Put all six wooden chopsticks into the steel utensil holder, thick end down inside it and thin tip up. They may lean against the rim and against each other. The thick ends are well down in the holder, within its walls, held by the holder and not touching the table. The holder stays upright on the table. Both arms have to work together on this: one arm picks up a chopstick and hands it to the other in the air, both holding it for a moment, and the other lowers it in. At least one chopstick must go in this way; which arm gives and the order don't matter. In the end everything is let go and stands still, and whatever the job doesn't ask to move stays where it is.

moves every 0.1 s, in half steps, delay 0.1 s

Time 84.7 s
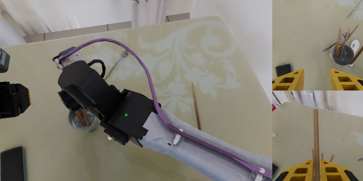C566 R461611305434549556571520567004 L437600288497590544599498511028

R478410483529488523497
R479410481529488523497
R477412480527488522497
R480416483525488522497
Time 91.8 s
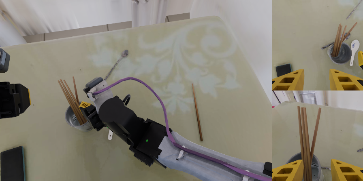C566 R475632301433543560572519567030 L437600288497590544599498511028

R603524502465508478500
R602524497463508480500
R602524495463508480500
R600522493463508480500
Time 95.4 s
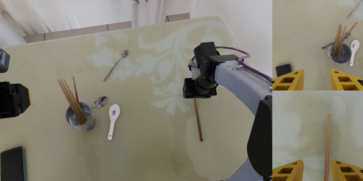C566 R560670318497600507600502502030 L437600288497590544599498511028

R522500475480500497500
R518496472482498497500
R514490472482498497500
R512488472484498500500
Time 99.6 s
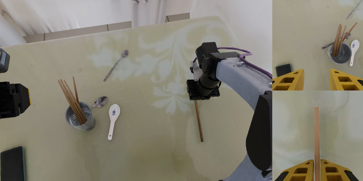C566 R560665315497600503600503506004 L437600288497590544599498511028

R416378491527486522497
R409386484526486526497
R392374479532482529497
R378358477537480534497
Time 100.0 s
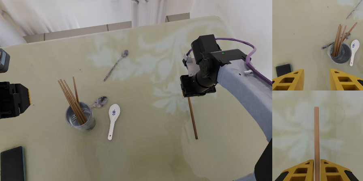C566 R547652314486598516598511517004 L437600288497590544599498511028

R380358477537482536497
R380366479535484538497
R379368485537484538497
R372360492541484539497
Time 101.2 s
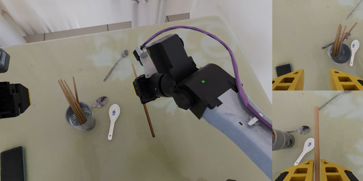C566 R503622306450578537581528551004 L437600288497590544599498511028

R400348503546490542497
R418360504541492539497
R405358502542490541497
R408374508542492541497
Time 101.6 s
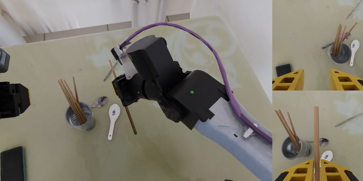C566 R490612305438566541573529562004 L437600288497590544599498511028

R396384506544492541497
R392396506542490541497
R395416510539492538497
R405428514535494538497
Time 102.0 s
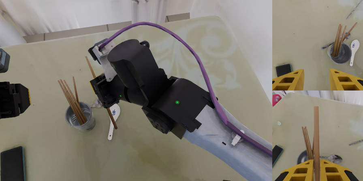C566 R475606304427552544564528572004 L437600288497590544599498511028

R417434512533494535497
R430438507529496533497
R448440506526498528497
R455440503524498526497
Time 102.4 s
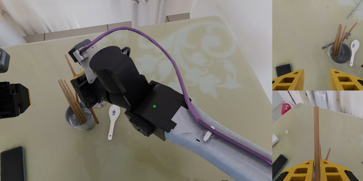C566 R467606304422544545559528576004 L437600288497590544599498511028

R461444502523498524497
R463448502521498521497
R465452501519498519497
R468454499520500517497
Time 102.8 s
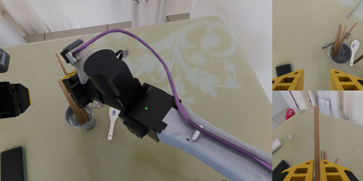C566 R462605305419538545556527578004 L437600288497590544599498511028

R470452499518500517497
R470452497518498517497
R474454500518498517497
R480450499516500517497
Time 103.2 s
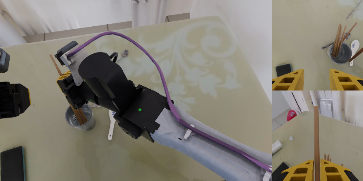C566 R460606305418536545555526580004 L437600288497590544599498511028

R484450498514500516497
R486450496514500514497
R488452498512502514497
R490454498512502514497
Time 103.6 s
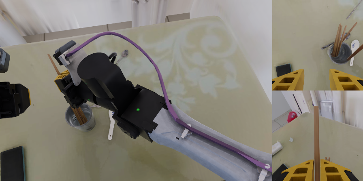C566 R459605305417533545554525580004 L437600288497590544599498511028

R490458498510502512497
R496466501509502509497
R500474502505502507497
R502480500
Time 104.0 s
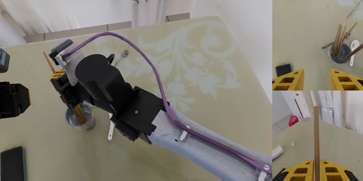C566 R457602305416528547553524581004 L437600288497590544599498511028

R502484498
R502488498
R502488498
R500488498
R500488498
R500488498
R502490498
R500490498
R500490498
R500490498
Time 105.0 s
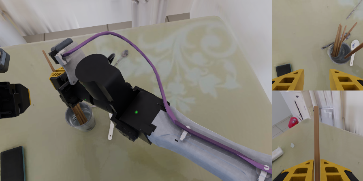C566 R457601305416528547554524581004 L437600288497590544599498511028

R502494498
R502498498
hold
hold
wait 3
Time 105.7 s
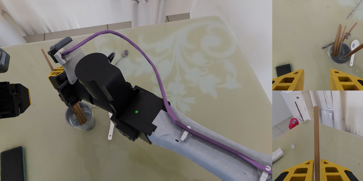C566 R457600305416527547553524581004 L437600288497590544599498511028

hold
R500504498
R500506498
R500504498
R501530496
R501556496
R501584494
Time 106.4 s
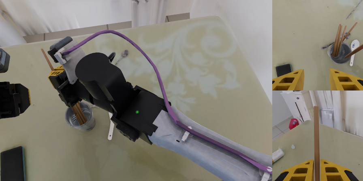C566 R458603304416527547554524581004 L437600288497590544599498511028

R501602494
R499592496
R494584499
R492578501505500505497
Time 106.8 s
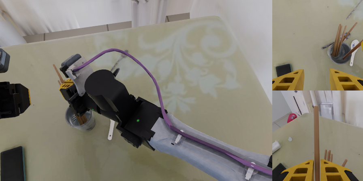C566 R459614303416529547553524581004 L437600288497590544599498511028

R491582503
R491586505
R491578505
R493570505
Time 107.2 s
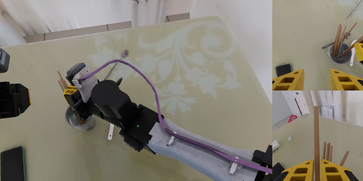C566 R459620302416526547553524582004 L437600288497590544599498511028

R493566503
R495568503
R495574503
R497574504497502495497
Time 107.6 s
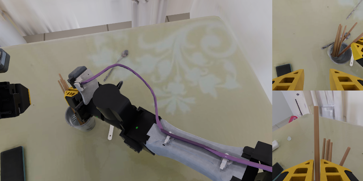C566 R459623302415524547552524582004 L437600288497590544599498511028

R498572502497502495497
R500570502497502493497
R500566502497502493497
R499560504497502493497
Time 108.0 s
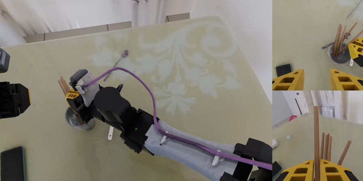C566 R458625302415524547552524582004 L437600288497590544599498511028

R500558502497502493497
R500558502495502493525
R500560502495502493525
R500560502495502493519
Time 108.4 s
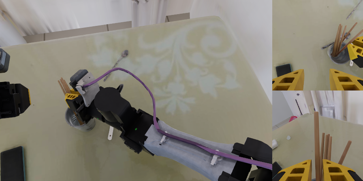C566 R458626302415523547552524582027 L437600288497590544599498511028

R502554502495502491500
R502530502
hold
R500494502
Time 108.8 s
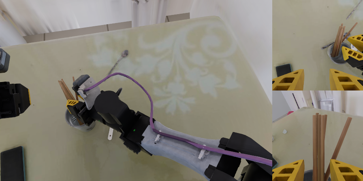C566 R458633302416528547553524581028 L437600288497590544599498511028

R500496500
hold
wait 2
R524492488
R548484477498502498500
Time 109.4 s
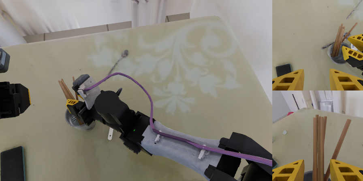C566 R459633302416528547553524581028 L437600288497590544599498511028

R573474471495506495500
R587448475496508497500
R592442482495512495500
R599462489490516488500
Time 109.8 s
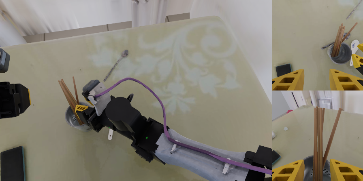C566 R469628297417528548554524580028 L437600288497590544599498511028

R604486496483518481500
R608500496477520478500
R586512495479516481500
R586514493477516480500
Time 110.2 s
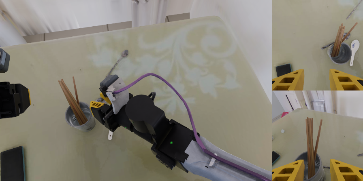C566 R483621297423533554562524574028 L437600288497590544599498511028

R584516491477514480500
R588512493479516481500
R580502490482514483500
R560504489484510487500
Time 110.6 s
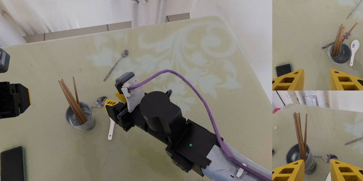C566 R492621296428540556568524569028 L437600288497590544599498511028

R552506492486508488500
R548502493487508490500
R543492495489508492500
R539484494490506497500
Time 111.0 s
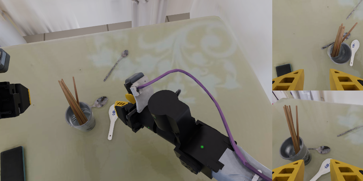C566 R497623296432547557571524566028 L437600288497590544599498511028

R535480493492506497500
R533476495494506499500
R529472494496504499500
R529468496
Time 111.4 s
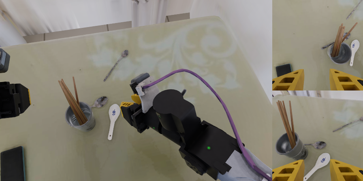C566 R501623295435550557574523564028 L437600288497590544599498511028

R523470495
R517470495
R511470494
R511470496
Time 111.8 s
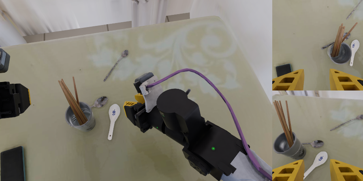C566 R502623295436551557575523562028 L437600288497590544599498511028

R509470495
R507472495
R503486494
R501500494
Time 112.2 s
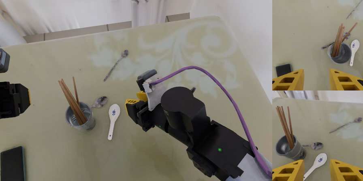C566 R504619296436549559575523562028 L437600288497590544599498511028

R499508496
R498504498
hold
hold
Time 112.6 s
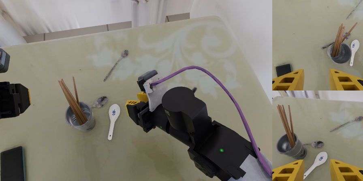C566 R504620295435550557574524562028 L437600288497590544599498511028

hold
R489514492504500499540
R478526484509500497540
R466546472517500497540
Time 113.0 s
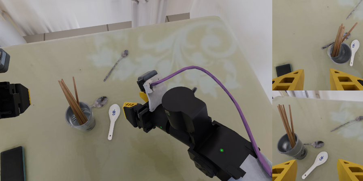C566 R503620294435550557573524564067 L437600288497590544599498511028

R458566467523500495526
R472556482521506495517
R473546492525510498500
R466544495528510500500
